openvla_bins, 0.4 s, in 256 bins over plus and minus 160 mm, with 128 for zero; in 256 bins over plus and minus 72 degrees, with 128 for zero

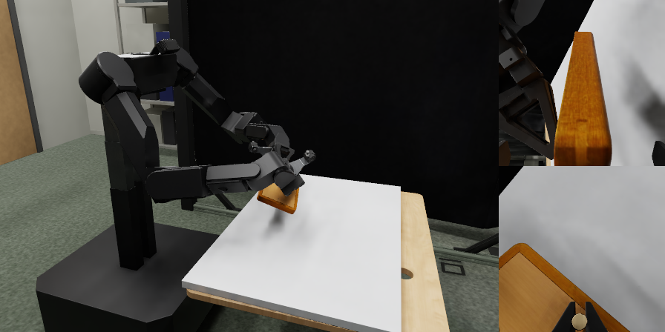R 143 60 1177, 45 35 82, 46 70 -55, 6. L 88 22 1241, -10 61 -78, -36 71 60, 90. Camera 581, 0 -94 -34

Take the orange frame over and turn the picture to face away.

128 128 127 128 128 128 0 128 127 128 128 128 128 229
